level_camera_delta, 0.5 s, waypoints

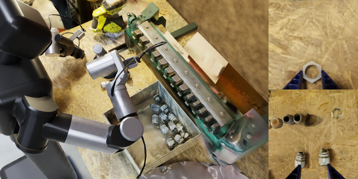R -68 1110 742, 17 88 44, 47 32 -83, 36. L -276 1266 999, 36 82 44, 78 0 -63, 27. Camera 1281, 0 85 52, 100 0 0

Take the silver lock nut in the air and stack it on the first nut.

R500500500500500500501 L501495499500500500515
